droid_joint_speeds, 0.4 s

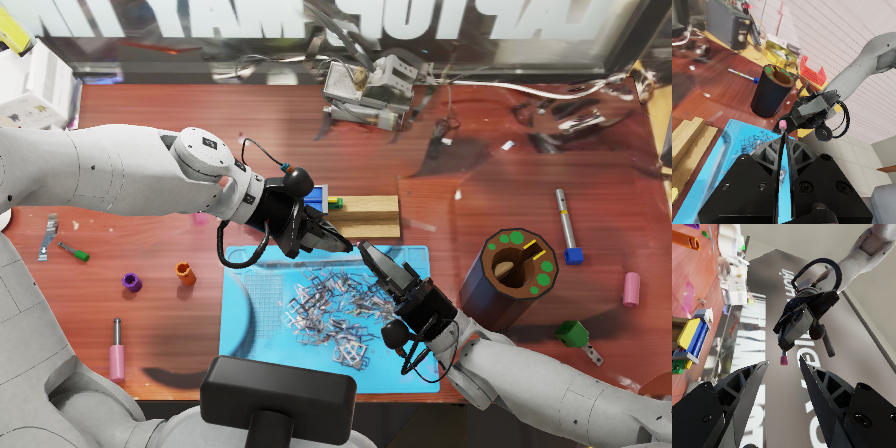R joints -33 -26 -23 -109 -41 13 -57, 359 -42 251, 52 81 28, -28 -15 95, 44. L joints -36 -57 66 -108 -116 -2 -40, 359 -14 255, -6 -85 -53, -86 -22 46, 4. Camera 0 -62 1121, 41 7 -91, 17 -98 0

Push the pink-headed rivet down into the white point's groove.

[0.04, 0.00, -0.04, 0.01, 0.01, 0.01, -0.01, 0.52, 0.00, 0.00, 0.00, 0.00, 0.00, 0.00, 0.00, 1.00]
